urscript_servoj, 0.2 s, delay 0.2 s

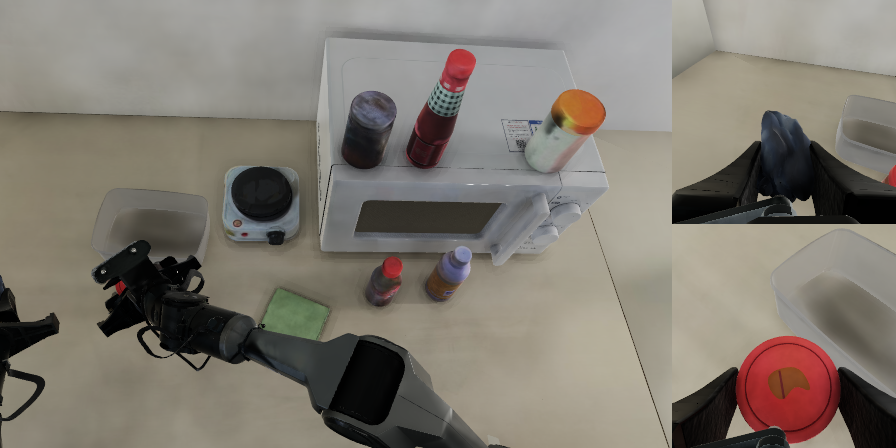R joints 61 134 -102 -38 23 52, 326 215 85, 52 47 -71, 66 -75 -1, 68. L joints 14 50 -10 -1 -11 0, 259 369 190, 87 25 -42, 27 -96 -1, 28. Camera 0 -4 881, 48 -11 -87, -5 -99 10
servoj([1.0589, 2.3335, -1.7800, -0.6589, 0.4049, 0.9006]) # right
rq_move(81) # right
servoj([0.2452, 0.8765, -0.1736, -0.0127, -0.1851, 0.0051]) # left
rq_move(182) # left

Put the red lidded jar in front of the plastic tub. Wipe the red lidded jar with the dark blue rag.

servoj([1.0589, 2.3356, -1.7779, -0.6737, 0.3899, 0.9008]) # right
rq_move(184) # right
servoj([0.2452, 0.8765, -0.1736, -0.0127, -0.1873, 0.0051]) # left
rq_move(255) # left
